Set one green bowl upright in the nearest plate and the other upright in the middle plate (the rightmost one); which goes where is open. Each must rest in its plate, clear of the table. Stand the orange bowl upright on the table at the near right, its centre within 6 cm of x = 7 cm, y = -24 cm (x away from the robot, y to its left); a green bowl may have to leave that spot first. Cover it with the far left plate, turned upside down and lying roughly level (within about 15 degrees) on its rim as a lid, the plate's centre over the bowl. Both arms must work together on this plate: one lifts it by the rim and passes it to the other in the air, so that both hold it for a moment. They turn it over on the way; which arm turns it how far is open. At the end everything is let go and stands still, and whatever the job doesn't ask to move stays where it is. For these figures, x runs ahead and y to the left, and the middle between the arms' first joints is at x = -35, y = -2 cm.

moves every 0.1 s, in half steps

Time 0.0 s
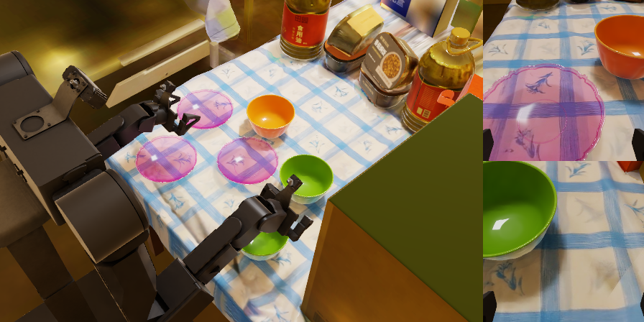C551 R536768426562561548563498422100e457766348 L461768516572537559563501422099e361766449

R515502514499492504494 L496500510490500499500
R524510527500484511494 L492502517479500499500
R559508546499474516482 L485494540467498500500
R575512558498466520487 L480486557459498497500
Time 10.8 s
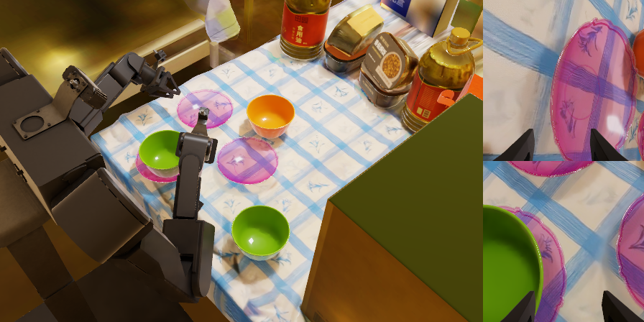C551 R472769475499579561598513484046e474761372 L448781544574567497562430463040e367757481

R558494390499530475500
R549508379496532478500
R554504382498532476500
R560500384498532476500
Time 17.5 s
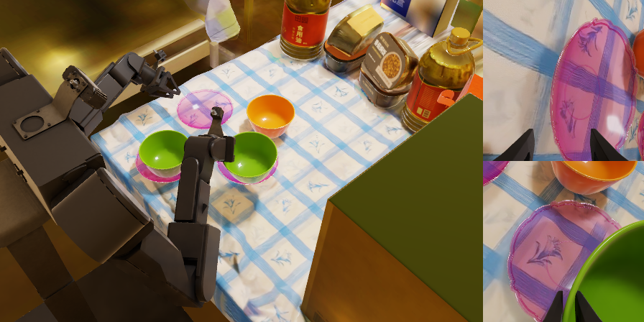C551 R491765477535571561593477473008e477760373 L448781544574567497562430463040e367757481

R481534589494480500493
R487548564497486500493
R493576526493492502493
R496592507492498503493
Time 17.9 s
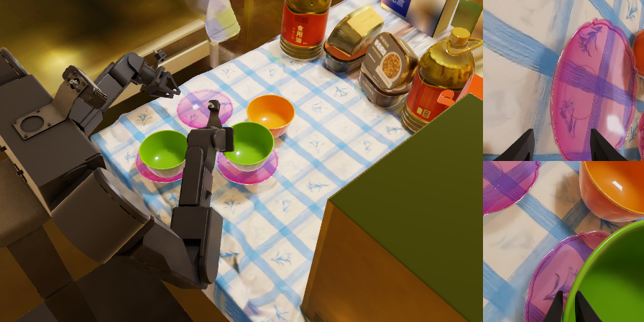C551 R490772488531570565595476481008e478758381 L448781544574567497562430463040e367757481

R494576500494500503493
R493562496493498502493
R487542496494498503539
R490524496496498502539
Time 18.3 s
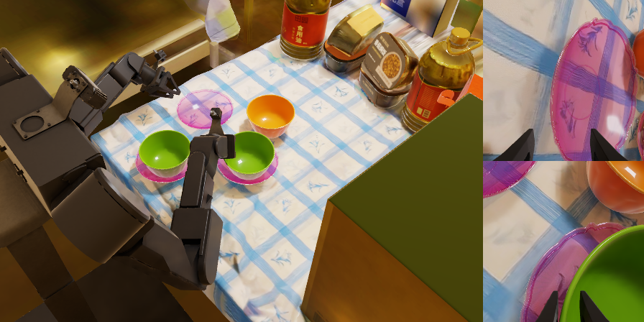C551 R491779489530571564595476481025e478758380 L448781544574567497562430463040e367757481

R491514498497498500531
R491514498497498500510
R491514498
R491516498
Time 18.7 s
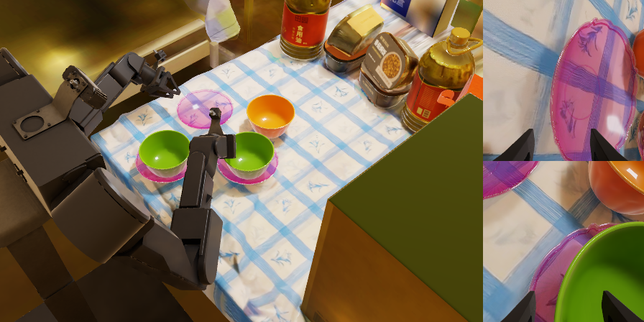C551 R490779489530571564595476482045e478758380 L448781544574567497562430463040e367757481

R494514497
R496512496
R497508497
R499504499
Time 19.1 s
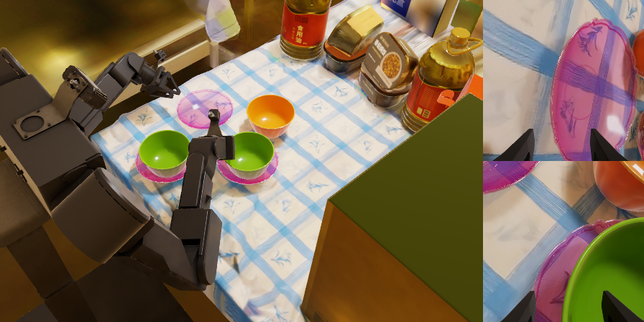C551 R489781488530571563595476482045e478758380 L448781544574567497562430463040e367757481

hold
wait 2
R493476490
R487450482
R480420490
